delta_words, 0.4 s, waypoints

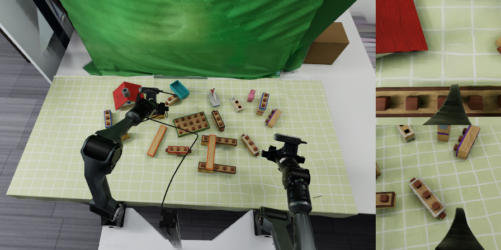R 344 809 308, 14 74 66, 98 -2 -18, 44. L -157 906 553, 3 86 51, 100 0 -5, 56. Camera 977, 0 89 46, 100 0 0

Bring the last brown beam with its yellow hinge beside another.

R right 0 tipaway 0 open 1 L left 2 down 4 near 3 tipnear 1 close 56
